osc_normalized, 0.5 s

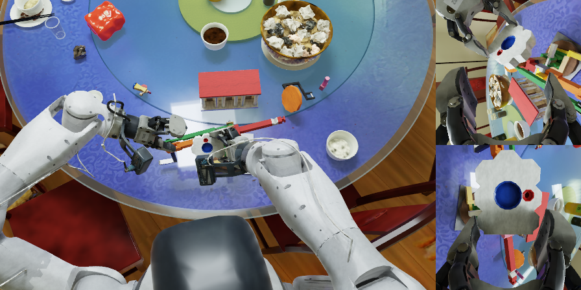R 382 -15 294, 46 54 -71, 77 16 62, 71. L 386 86 323, -10 -91 -40, -25 41 -88, 87. Camera 58 -22 1139, 36 1 -93, 1 -100 -1

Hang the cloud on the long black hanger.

[0.000, 0.000, 0.000, 0.000, 0.000, 0.000, 0.53, -0.052, -0.039, -0.045, -0.207, 0.347, 0.372, -0.39]
